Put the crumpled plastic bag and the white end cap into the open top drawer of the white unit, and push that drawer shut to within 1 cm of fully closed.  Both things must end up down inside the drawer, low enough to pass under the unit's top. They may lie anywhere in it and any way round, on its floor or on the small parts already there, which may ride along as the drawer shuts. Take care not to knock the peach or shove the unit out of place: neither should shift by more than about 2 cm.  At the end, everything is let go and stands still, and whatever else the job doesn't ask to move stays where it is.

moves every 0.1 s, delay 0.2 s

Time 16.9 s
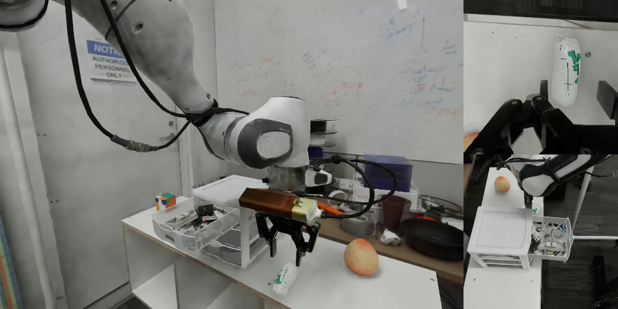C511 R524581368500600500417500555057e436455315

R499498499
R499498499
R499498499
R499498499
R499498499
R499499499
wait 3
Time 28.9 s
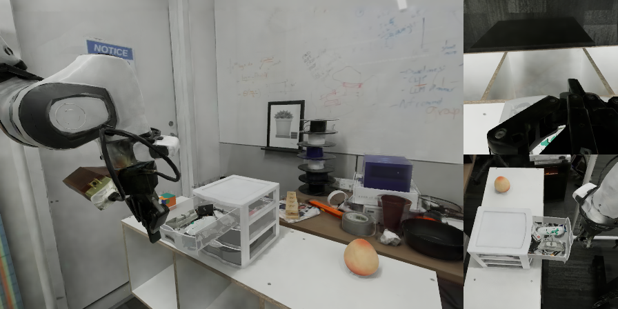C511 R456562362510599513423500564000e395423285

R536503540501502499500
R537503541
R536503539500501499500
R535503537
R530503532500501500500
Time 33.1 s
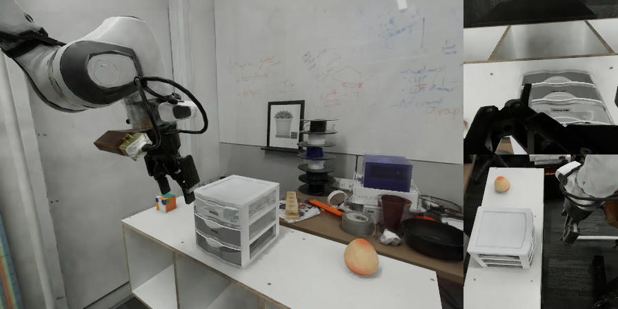C511 R466546372514598516424500565088e394423283

R502501502
R502501502
R502501502
R502501502
R502501502
R502501502
R502501502
R502501502
R502501502
R501500501
R501500501
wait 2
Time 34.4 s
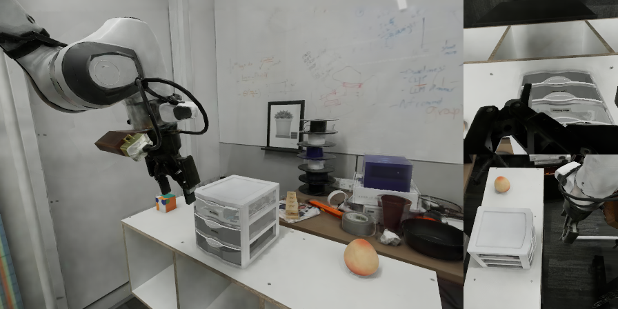C511 R466546372514598516424500565088e394423283

hold
hold
hold
hold
hold
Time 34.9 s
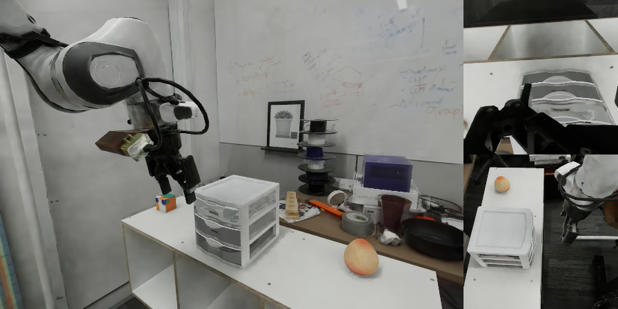C511 R466546372514598516424500565088e394423283

hold
hold
hold
hold
hold
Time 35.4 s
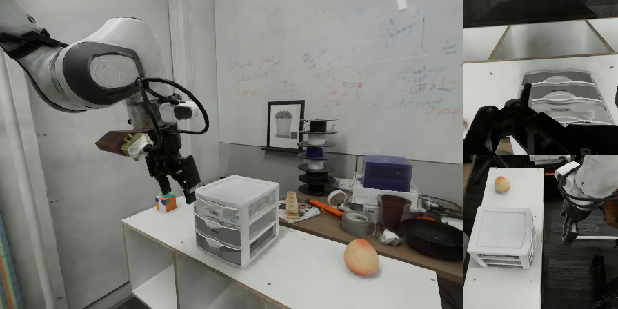C511 R466546372514598516424500565088e394423283

hold
hold
hold
hold
hold
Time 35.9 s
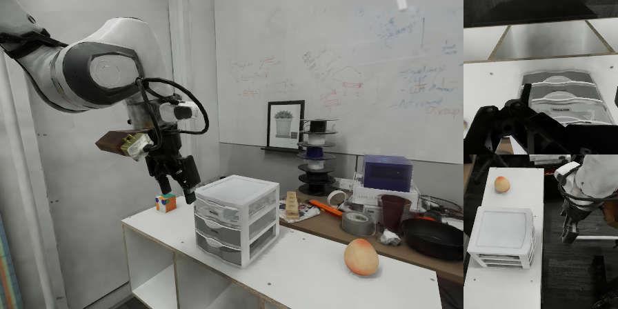C511 R466546372514598516424500565088e394423283

done
